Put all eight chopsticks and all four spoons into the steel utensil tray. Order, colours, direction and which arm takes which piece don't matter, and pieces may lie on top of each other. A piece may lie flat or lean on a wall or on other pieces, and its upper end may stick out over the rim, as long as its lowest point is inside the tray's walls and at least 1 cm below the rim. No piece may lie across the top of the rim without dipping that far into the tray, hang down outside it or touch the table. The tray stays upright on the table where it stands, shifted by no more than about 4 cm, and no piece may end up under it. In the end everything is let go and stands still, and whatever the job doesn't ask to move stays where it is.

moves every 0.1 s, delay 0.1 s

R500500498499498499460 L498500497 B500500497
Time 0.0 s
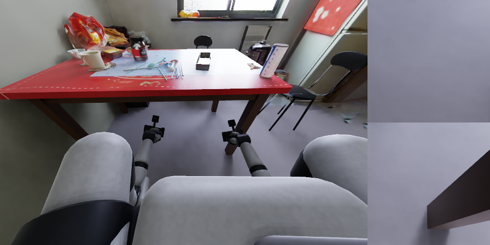C545 R586660382513569571597478503089e577603266 L447654387487563576598522499089e456603268

R499500497497496499460 L496497496
R498500492494492498460 L492497489501499500500
R497500488492489497473 L486499482500498500500
R498496486491485495489 L481498476499497500500
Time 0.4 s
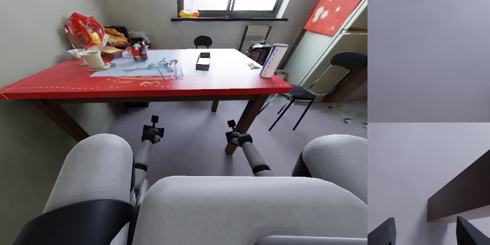C545 R586660379508573568596476514029e582601265 L444652383486563577598521500089e455605264

R499495483489483494500 L480495473500497500500e499508473
R501489481487481493500 L477490470500497500500e499508469
R502485479487479492500 L477491467499497500500
R503480478486478492500 L476487466500497500500
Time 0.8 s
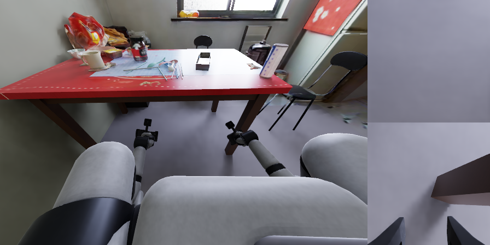C545 R583657371497584555586474545026e595593264 L435649371482563576597522505089e454607253

R504479476485478491500 L474483466500497499500
R505473476486478491500 L474480466500496499500
R505469476486478491500 L474476468500496500500
R506466476487479491500 L475473471500497500500
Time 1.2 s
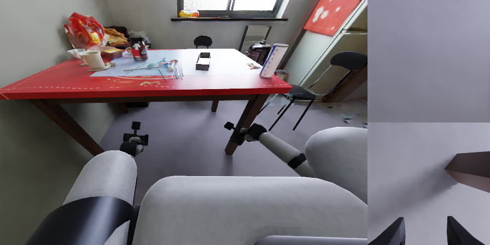C545 R582648359491594532563480575026e610575267 L423640357476563574597522513089e452607241

R506463478488480492500 L474471473500497500500
R505461479489482493500 L475469477500497499500
R505460480490483493500 L476468480500497499500
R503459482492485494500 L478467484501498500500
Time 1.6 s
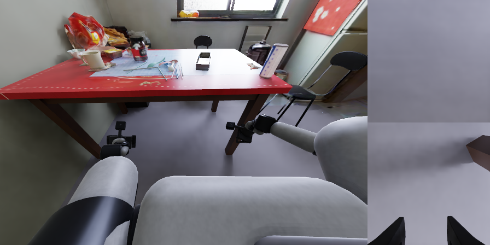C545 R582633349494599513538490592026e617555269 L410627346472563572596522519089e450606235

R502461483492487495500 L480467487501498500500
R502464485494489496500 L482469491500498499500
R502466487495491497500 L484469495500499500500e484492505
R502471489496494497500 L487470500501499500500e483492506
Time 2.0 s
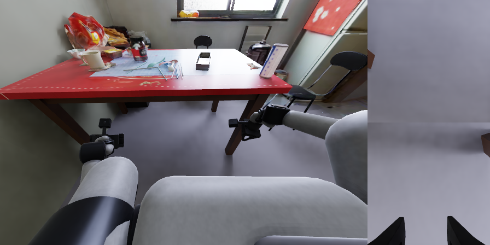C545 R582619342498600502522498598026e620541268 L402617340469565570595521523089e447604234

R501476491497496498500 L488473501
R500484493 L491481502
R501490496e498483498 L496486503501500501500
R500495497e498488500 L500492504
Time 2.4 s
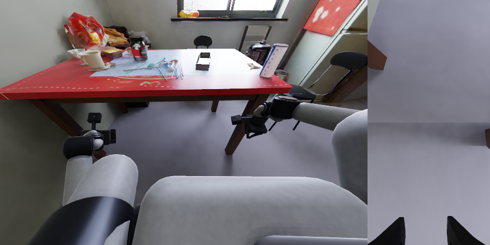C545 R582612338500600499518502598026e620534266 L397610339467564569594522525089e443602236

R502495504 L501495504
R502497505 L502496503
R501500502 L501496503
R501500502 L502497503
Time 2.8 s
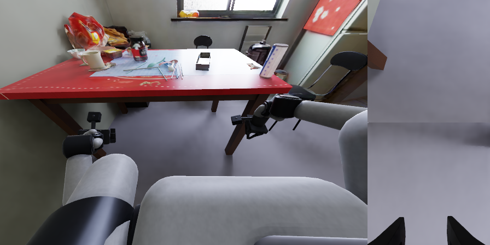C545 R582611338500600499518501598026e620532266 L397609339467564569594522525089e443602236

R501500502 L502497503
R501500502 L501496503
R501500502 L501496503
R501499502 L501497503
L502497503
L501497503
L501497503
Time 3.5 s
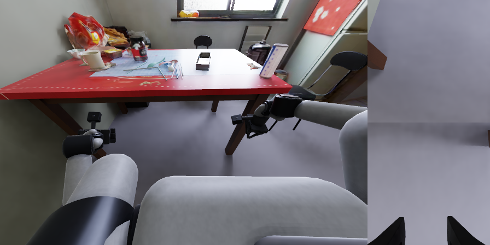C545 R582611339500600500518500598026e620532266 L397609340467564569594522525089e443602236

L501497503
L501496503
L501496503
L501497502
L501498502
L501498502
L501498502
L501498502
L501498502
L501498502
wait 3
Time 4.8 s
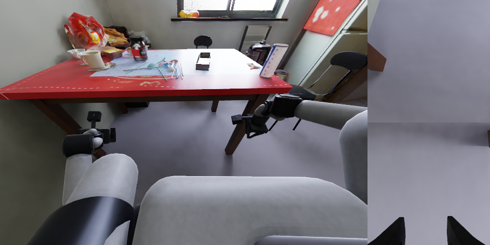C545 R582611339500600500518500598026e620531266 L397609340467564570595521524089e442601237

hold
R500493500e500493500 L500492500e501493500
R500486500e500486500 L500486500e501486499
R500481500e500481500 L500480500e500481499
R500479500e500479500 L500479499e500479499
R501479501e500480500 L498478500e502478499
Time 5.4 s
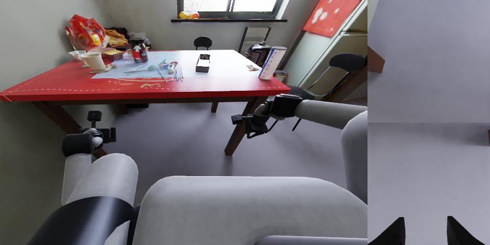C544 R582609335500600500519501598026e619529262 L398606340470564571595521522089e440600235

R501477501e500478500 L499479499e503476499
R501478500e500478500 L500478499e502477499
R501477501e500478500 L500480499e502478499
R501478500e500478500 L500480499e502479499
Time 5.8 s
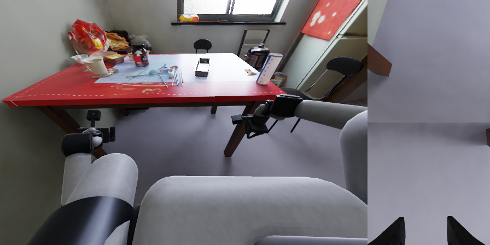C545 R581610336499600499519501598026e618530263 L396606340468563570595522523089e439601236

R501478501e500478500 L501480500e502479499
R501478501e500479500 L500480500e502479499
R500478501e500479500 L500480499e502479499
R500478500e500479500 L500480499e502480499
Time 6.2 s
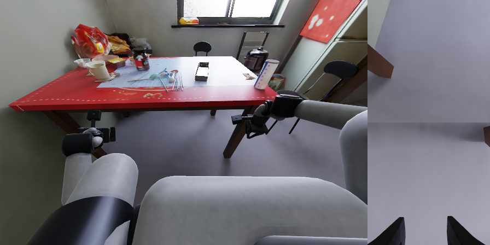C545 R579611336499600499521501598026e615532263 L395608342469563571595522522089e437602237

R500478500e500479500 L500480499e502480499
R501478500e500478500 L500480499e502479499
R501478500e500478500 L500480499e501479499
R501477501e500478500 L499480499e501479499
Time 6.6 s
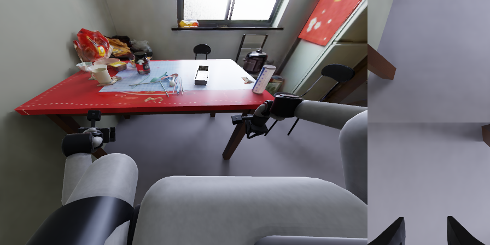C545 R576608339499600499518501598026e613528267 L392604342469564570595521523089e435598238

R501477502e500479500 L498481499e503478498
R501477501e500478500 L498478499e503476498
R500478499e500478500 L500478499e502477498
R501478500e500479500 L501479499e502478499
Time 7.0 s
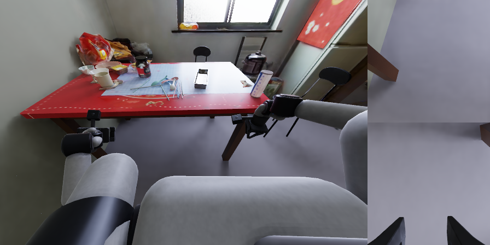C545 R583609334499600499519501598026e620529261 L398605336467563570595522524089e442600233

R501478501e500479500 L500480499e502479499
R501478500e500478500 L500480499e502479499
R501478500e500478500 L500480499e502479499
R500479499e500479500 L500480500e502479499
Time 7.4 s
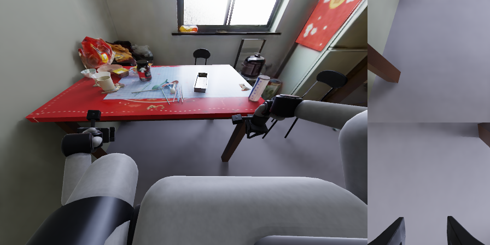C545 R584613340499600500519501598026e621533267 L399609343468563570595522524089e443604239

R500478500e500479500 L500480500e501479499
R501478500e500479500 L501480500e501479499
R501478501e500479500 L499481499e502478498
R501478500e500478500 L498478499e503476498
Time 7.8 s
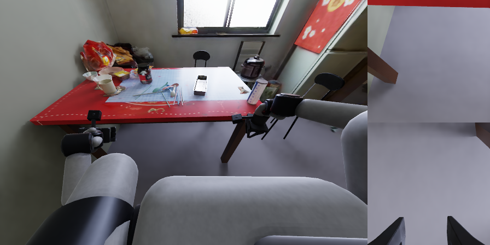C545 R579612337499600500519500598026e616533263 L395609340468563571595522523089e438604236

R501478499e500477500 L499477499e502477499
R501477501e500478500 L500478499e501478499
R500477501e500478500 L500479499e501479499
R500477501e500478500 L500479499e501479499
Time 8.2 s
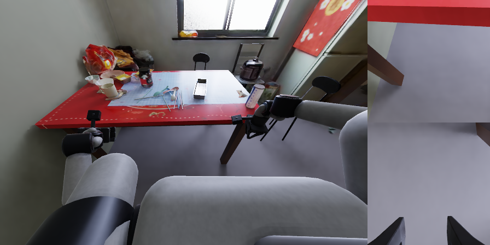C545 R582611337499600499519501598026e619531264 L398607341468563571595522523089e441602237

R501478500e500479500 L500479499e501479499
R501478500e500479500 L500480499e501479499
R501477501e500478500 L499480499e501479499
R500478500e500478500 L499479500e500478499
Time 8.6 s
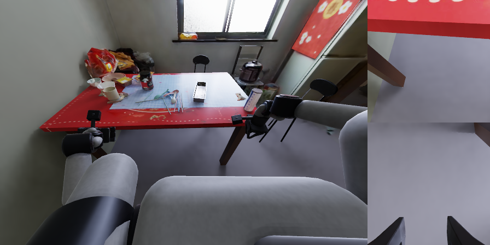C545 R582610337499600499520501598026e618531264 L397607341468563571595522523089e440602237

R500478500e500479500 L500479500e501478499
R500478500e500479500 L500478500e501478499
R501478501e500479500 L500478500e500479499
R501478500e500478500 L500478500e500479499
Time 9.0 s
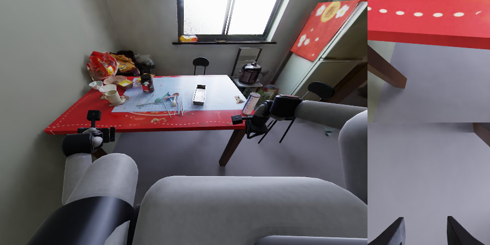C545 R583612335500600499519501598026e620532262 L399609339469563571595521523089e442603234

R500478501e500479500 L499480499e502478498
R501477501e500478500 L498478499e502476498
R500477500e500478500 L499477500e501476499
R500477500e500478500 L500478500e501478499
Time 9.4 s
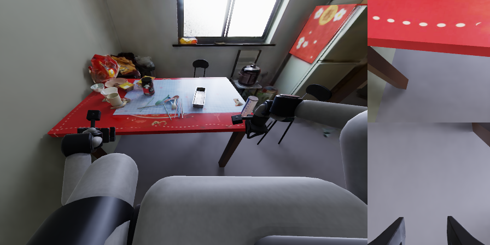C545 R582610334499600500520501598026e619531261 L398607339469563571595522522089e440602235

R501478500e500479500 L500478500e501479499
R501478500e500479500 L500479500e501479499
R501479501e500479500 L499481499e502478498
R501478500e500478500 L498477499e502475498
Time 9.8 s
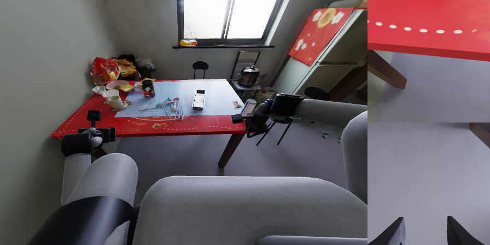C545 R579606337499600500519500598026e616526264 L395603341469564571595521523089e438597237

R500477500e500478500 L499476500e501476499
R501477501e500478500 L500478500e501477499
R501478500e500478500 L500479500e501478499
R501478500e500479500 L500479500e501479499
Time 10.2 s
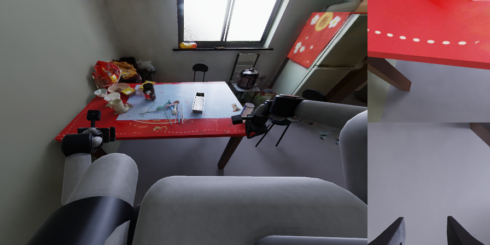C545 R581608338499600499519501598026e618530266 L396605341468563570595522524089e440600237

R501485501e500486500 L500486500e501486499
R501492501e500494501 L499494499e502492498
R500498498e500497500 L499496499e501495499
Re500499500 Le501499500
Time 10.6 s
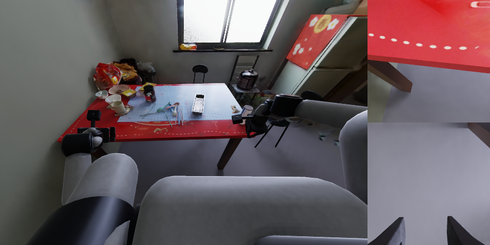C545 R582611337499600500519500598026e620532264 L398607339467563570595522524089e442602236

Re500499500 Le501500500
hold
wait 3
B505501502
B510503505
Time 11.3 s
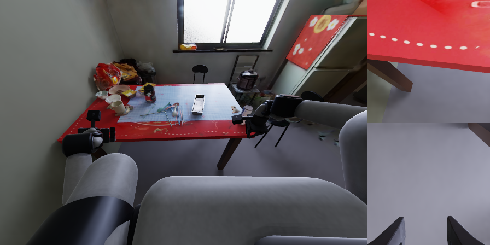C545 R582611338500600500519500598026e620532265 L398608339467563570594522524089e442602236

B514504507
B517505508
B518505508
B519505508
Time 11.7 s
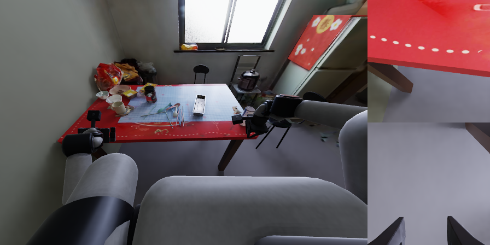C545 R583611338500600500518500598026e621532265 L398608339467563570594522525089e443602236

B519505509
B519506509
B519506509
B519506508
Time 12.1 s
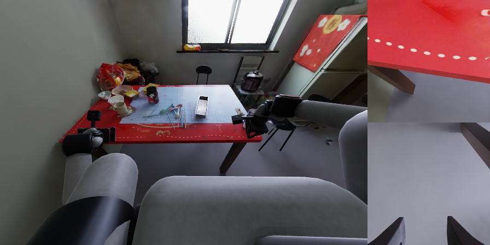C545 R582613341500600500519500598026e618534267 L397610344468563571595522523089e440605240

B519506508
B519506508
B519505509
B519505509
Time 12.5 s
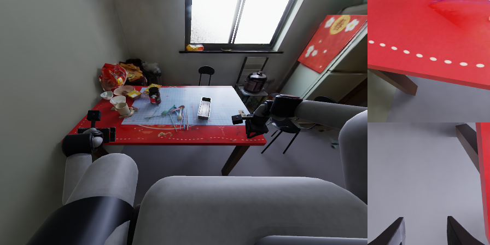C544 R582610341500600500519500598026e619531268 L397607343467563570595522524089e442602240

B519505509
B519506508
B519506508
B519506508
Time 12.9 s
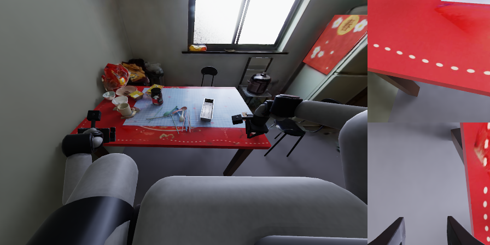C545 R581611339500600500518500598026e618531266 L396607340467563570594522525089e441602236

B518506509
B518505509
B518505509
B519505509
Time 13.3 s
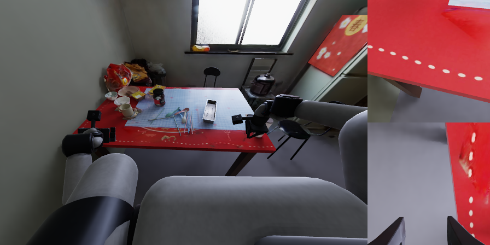C545 R579612339500600500517500598026e617532266 L394608339467563570594522525089e439603236

B519506508
B519506508
B519506508
B519506509
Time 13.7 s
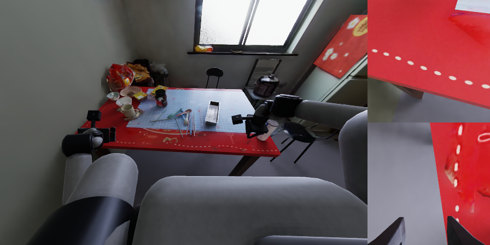C545 R580612343500600500518500598026e618533270 L395609344467563570594522525089e440603240

B519505509
B519505509
B519505508
B519506508
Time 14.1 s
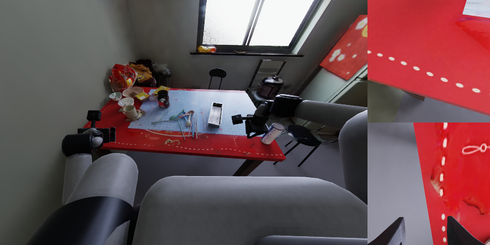C545 R582610342500600500518500598026e619531269 L397607343467563570594522525089e442601239

B519506508
B519506508
B519505509
B519505509
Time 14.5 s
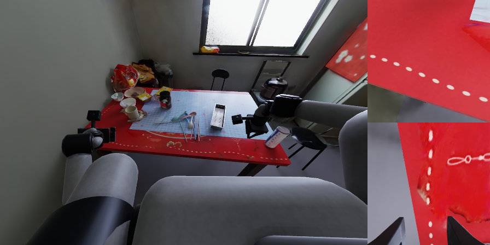C545 R582611340500600500519500598026e619532267 L397608342467563570595522524089e441602238

B519505509
B519506509
B519506508
B519506508
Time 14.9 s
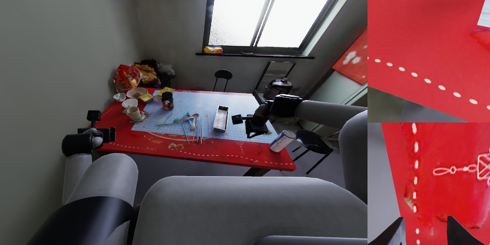C546 R580614338500600500518500598026e618535265 L396611340467563570594522524089e440605236

B519505508
B519505508
B519505509
B519506509
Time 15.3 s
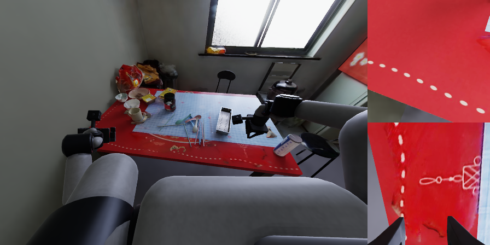C545 R580611338500600500518500598026e617532265 L395608339467563570594522524089e440603236

B519506509
B519506509
B519505509
B519505508
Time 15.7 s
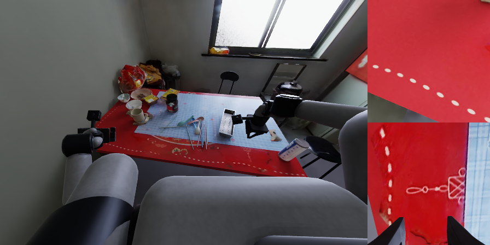C545 R582610339500600500519500598026e619531266 L398607342468563570595522524089e442602238

B519505508
B519505508
B519506508
B519506509
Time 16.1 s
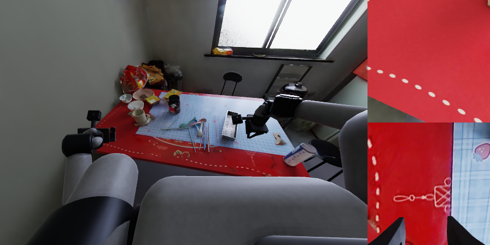C545 R583613340500600500519500598026e620534267 L398610343468563570595522524089e442605239

B519506509
B519505509
B519505508
B519505508
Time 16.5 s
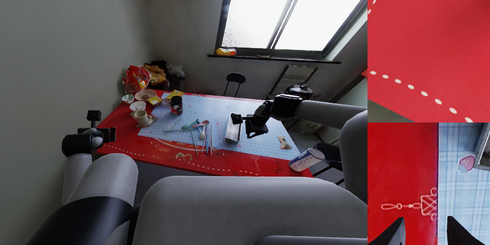C545 R582613340500600500518500598026e620533267 L397609341467563570594522524089e442604238

B519505508
B519506509
B519506509
B519506509
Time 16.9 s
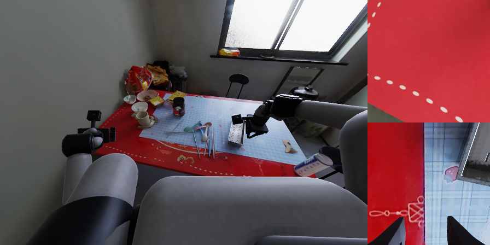C544 R581611340500600500519500598026e619532267 L397608342467563570595522524089e441602239

B519505509
B519505508
B519505508
B519505508
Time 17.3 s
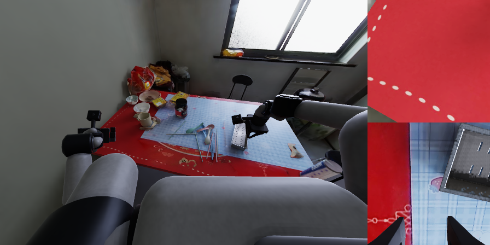C544 R582612340500600500519500598026e619533266 L397609343468563571595522523089e441603239

B519505508
B519505509
B519505509
B519506509
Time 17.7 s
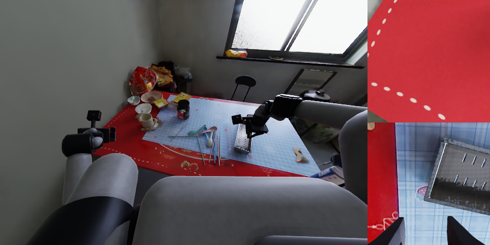C545 R582612340500600500518500598026e619533267 L397609341467563570594522525089e442603238

B519506509
B519506508
B519505508
B519505509
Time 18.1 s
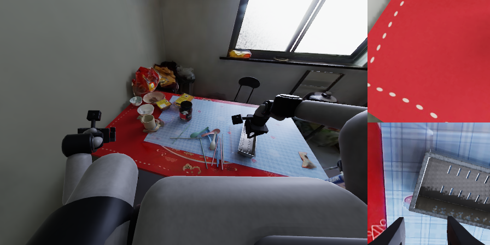C546 R582611336500600500518500598026e619531263 L397607337467563570594522525089e442602234

B519505508
B519505508
B519505509
B519505509
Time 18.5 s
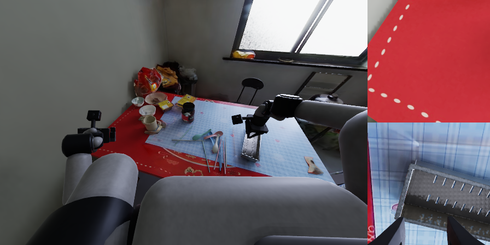C545 R584615342500600500518500598026e622536269 L400612344467563570594522524089e444606240

B519505509
B519505508
B519505508
B519505508
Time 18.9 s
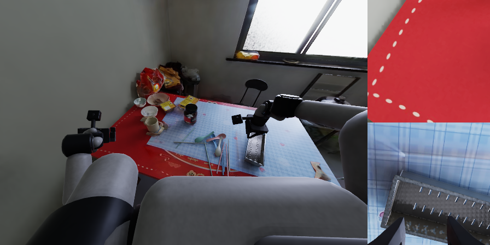C545 R577614338500600500519500598026e614534265 L393610342468563571595522523089e436605238

B519506509
B519506509
B519506509
B519505509
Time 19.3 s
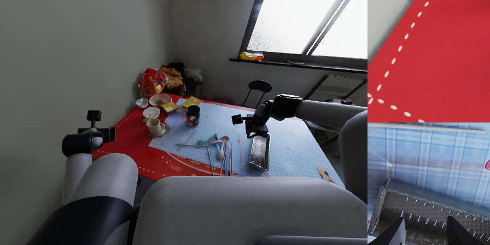C544 R582611339500600500519500598026e619532266 L397608342468563570595522524089e441602238

B519505508
B515504505
B510503503
B505502501
